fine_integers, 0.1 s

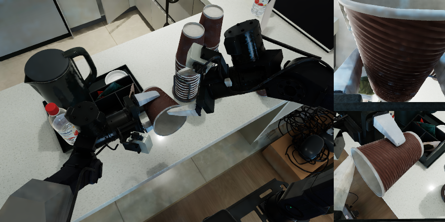R 324 -139 323, 51 69 -51, 79 -61 -4, 98. L 344 -98 256, 3 -100 0, -30 -1 -95, 74. Camera 81 18 736, 44 -24 -87, -47 -88 0
32401,-13918,32272,-21532,-10232,-11978,9781,34420,-9807,25578,3499,-20654,20792,7421

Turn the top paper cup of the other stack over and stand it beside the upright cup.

31501,-14000,32467,-21577,-10930,-12510,9816,34529,-9790,25378,6557,-18540,18673,7240
